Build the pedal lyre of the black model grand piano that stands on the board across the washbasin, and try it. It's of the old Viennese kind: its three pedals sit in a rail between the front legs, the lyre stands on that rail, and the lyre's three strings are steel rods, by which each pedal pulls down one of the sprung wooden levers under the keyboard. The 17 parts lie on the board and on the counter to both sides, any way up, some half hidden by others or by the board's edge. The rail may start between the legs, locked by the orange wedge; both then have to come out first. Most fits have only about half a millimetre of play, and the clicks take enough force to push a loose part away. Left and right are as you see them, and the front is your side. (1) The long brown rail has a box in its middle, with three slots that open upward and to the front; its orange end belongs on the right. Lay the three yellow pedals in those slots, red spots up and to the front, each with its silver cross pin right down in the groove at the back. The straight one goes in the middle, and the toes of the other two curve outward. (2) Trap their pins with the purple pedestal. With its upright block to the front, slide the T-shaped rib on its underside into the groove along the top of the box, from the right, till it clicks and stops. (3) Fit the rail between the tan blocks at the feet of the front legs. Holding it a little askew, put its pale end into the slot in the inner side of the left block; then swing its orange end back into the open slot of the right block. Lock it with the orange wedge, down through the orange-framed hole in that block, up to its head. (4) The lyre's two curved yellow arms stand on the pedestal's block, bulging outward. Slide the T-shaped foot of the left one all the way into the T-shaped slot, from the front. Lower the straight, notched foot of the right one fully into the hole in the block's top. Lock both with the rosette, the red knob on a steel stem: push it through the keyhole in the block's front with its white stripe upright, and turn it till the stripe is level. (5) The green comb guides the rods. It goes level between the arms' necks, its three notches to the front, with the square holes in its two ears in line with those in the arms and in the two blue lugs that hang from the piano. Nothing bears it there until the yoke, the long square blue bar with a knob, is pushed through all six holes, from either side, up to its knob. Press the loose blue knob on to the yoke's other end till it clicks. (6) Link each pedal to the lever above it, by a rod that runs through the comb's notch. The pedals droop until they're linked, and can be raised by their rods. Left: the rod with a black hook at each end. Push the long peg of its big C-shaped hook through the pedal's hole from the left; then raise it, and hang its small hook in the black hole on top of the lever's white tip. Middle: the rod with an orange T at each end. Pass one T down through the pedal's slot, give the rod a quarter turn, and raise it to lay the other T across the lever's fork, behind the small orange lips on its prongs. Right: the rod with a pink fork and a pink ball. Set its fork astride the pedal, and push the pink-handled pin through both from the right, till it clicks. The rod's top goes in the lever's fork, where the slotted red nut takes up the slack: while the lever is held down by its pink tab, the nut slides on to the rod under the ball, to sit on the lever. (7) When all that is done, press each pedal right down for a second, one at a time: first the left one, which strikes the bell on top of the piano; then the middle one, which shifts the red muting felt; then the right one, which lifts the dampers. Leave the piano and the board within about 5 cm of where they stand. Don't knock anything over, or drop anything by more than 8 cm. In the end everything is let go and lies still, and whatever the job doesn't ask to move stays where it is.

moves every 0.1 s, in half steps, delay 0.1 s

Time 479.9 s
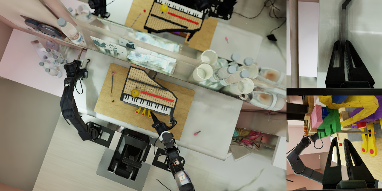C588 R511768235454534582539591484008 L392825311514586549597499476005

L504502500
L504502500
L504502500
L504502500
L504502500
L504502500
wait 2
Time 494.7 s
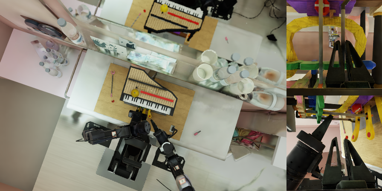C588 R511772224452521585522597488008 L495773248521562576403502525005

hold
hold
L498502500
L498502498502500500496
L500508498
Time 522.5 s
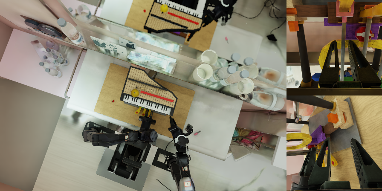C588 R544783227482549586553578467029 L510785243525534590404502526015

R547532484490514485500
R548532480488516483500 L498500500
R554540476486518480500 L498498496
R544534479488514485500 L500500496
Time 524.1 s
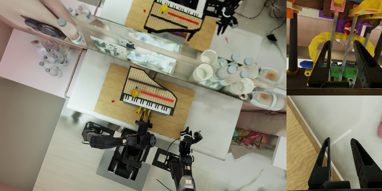C588 R579808205540573555559525424029 L504783237522537590403521515032

R529524458480508488500 L479504509494488485500
R538524449476510483500 L475504509491482475500
R527520459480508488500 L481502508494490485500
R517514472487504493500 L479500509494490483500
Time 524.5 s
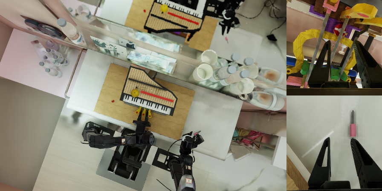C588 R586813196551576540556507417029 L499784238518539590407536503032

R517512472487504491500 L473504509491482473500
R512510479489504495500 L469504510491480471500
R503506492 L469506510491480473500
R502504498 L467506510491480473500
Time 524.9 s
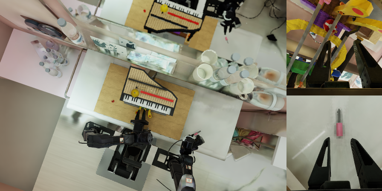C588 R588814192554576535554500416029 L494785240515542590418556488032

R502504498 L467504510491480473500
L467504508493478473500
L467504508493478473500
L469506508493478475500
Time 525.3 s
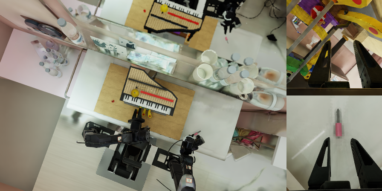C588 R588814192554576535554500416029 L488787242510544589435571472032

L469504508493478475500
L477506507493478473500
L481508508493478473500
L483510508493478473500
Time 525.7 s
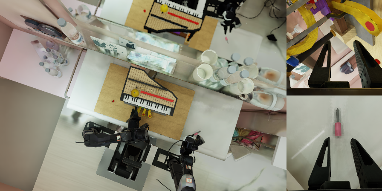C588 R588814192554576535554500416029 L483788243505547588454579460032

L483508508495478472500
L483508508495478474500
L483510508493478475500
L483510506495476474500
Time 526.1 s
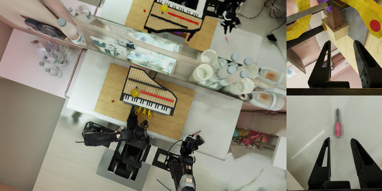C588 R588814192554576535554500416029 L479791244500551586483585450032

L483508506495476474500
L485508506495476474500
L483508508497476474500
L483510506497476476500
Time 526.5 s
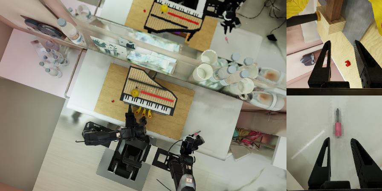C588 R588814192554576535554500416029 L476792245496553585507584447032

L483510506497474476500
L482510504497474476500
L482508504497474476500
L480508504497474476500
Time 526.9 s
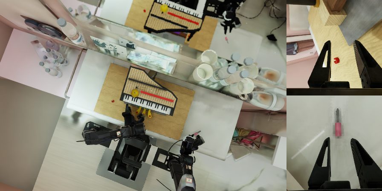C588 R588814192554576535554500416029 L473794245491556582534579450032

L483508506499474476500
L483508506499474478500
L482508504499474478500
L480506504501474478500
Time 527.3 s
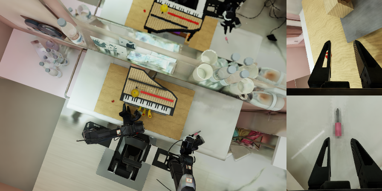C588 R588814192554576535554500416029 L469795246485559579560569460032

L480506502501472478500
L480506502501472478500
L482506504501472478500
L480506502501472478500
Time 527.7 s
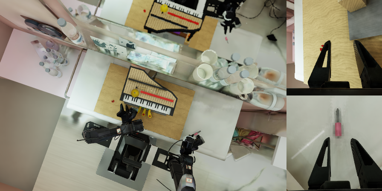C588 R588814192554576535554500416029 L466796247481560577577558474032

L480506502502472480500
L480504502504472479500
L482504502504472479500
L480504500504472479500
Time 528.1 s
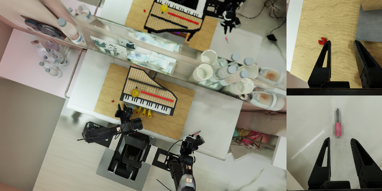C588 R588814192554576535554500416029 L462797247475563574591542495032

L480504502506470479500
L480504500506470481500
L480504500506472481500
L480504500506472481500
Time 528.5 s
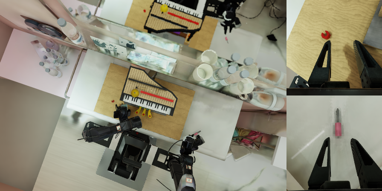C588 R588814192554576535554500416029 L459797247470564571595528515032

L480502500506470481500
L480500500508470483500
L482500500508472485500
L488502499503484492500
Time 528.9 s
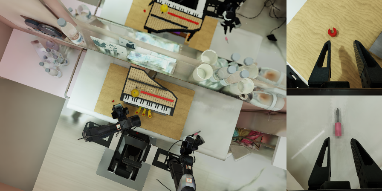C588 R588814192554576535554500416029 L455798247464564568592512537032

L490502499503484492500
L486500500507478487500
L488500499507482489500
L490502499505486491500
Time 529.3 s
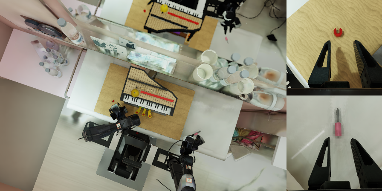C588 R588814192554576535554500416029 L453798247461565565587503550032

L490502499503486494500
L492500499502492498500
hold
hold
